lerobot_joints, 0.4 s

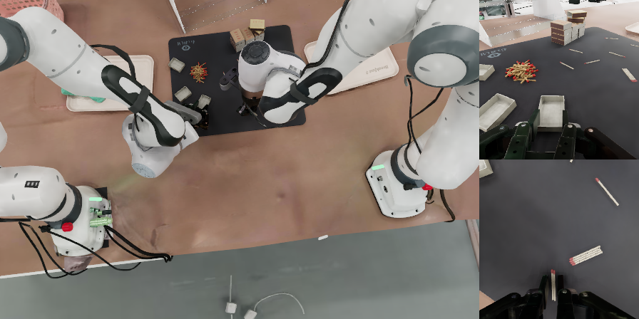R joints 42 24 15 -132 -13 154 27, 273 -78 16, 0 0 -100, 65 -76 0, 16. L joints -4 42 -52 -150 151 109 -147, 307 99 17, 74 -45 -50, -52 -85 0, 32. Camera -163 3 1040, 25 -2 -97, -11 -99 -1
{"right_j1.pos": 42.1, "right_j2.pos": 23.6, "right_j3.pos": 14.9, "right_j4.pos": -131.9, "right_j5.pos": -13.2, "right_j6.pos": 153.8, "right_j7.pos": 27.4, "right_grip.pos": 19, "left_j1.pos": -4.0, "left_j2.pos": 42.1, "left_j3.pos": -51.6, "left_j4.pos": -150.2, "left_j5.pos": 151.4, "left_j6.pos": 108.6, "left_j7.pos": -146.8, "left_grip.pos": 37}

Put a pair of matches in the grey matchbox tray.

{"right_j1.pos": 41.4, "right_j2.pos": 21.3, "right_j3.pos": 15.9, "right_j4.pos": -131.7, "right_j5.pos": -11.8, "right_j6.pos": 151.4, "right_j7.pos": 26.5, "right_grip.pos": 0, "left_j1.pos": -4.0, "left_j2.pos": 42.1, "left_j3.pos": -51.6, "left_j4.pos": -150.2, "left_j5.pos": 151.4, "left_j6.pos": 108.6, "left_j7.pos": -146.8, "left_grip.pos": 36}
